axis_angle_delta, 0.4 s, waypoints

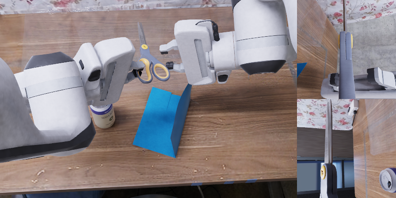R 494 -78 285, 18 95 -27, -4 -27 -96, 50. L 455 -1 296, 34 -91 -25, 1 -27 96, 12. Camera 9 17 863, 54 -5 -84, -10 -100 0

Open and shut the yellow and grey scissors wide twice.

right position: -2.9 0.7 1.2; rotation: 0.85 -0.21 -0.49 11.8; gripper: 5.0
left position: 0.1 1.0 0.4; rotation: -1.00 -0.01 -0.02 10.0; gripper: 0.0
